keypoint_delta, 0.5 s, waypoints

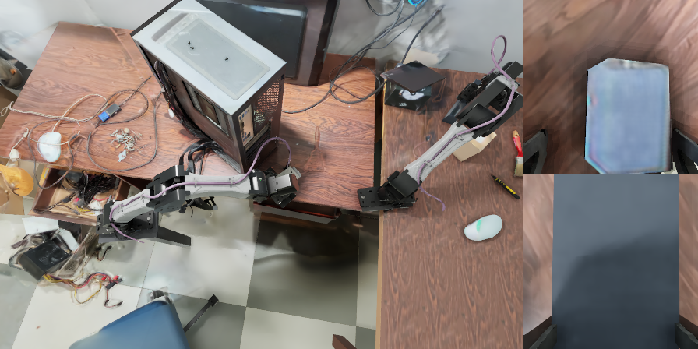R 842 927 632, 30 89 35, 75 1 -66, 57. L 64 951 280, 34 87 34, 63 5 -77, 89. Camera 959, -1 95 32, 100 1 0

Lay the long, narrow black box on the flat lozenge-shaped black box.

R467382508529504467467503521 L449391427520486471545496499
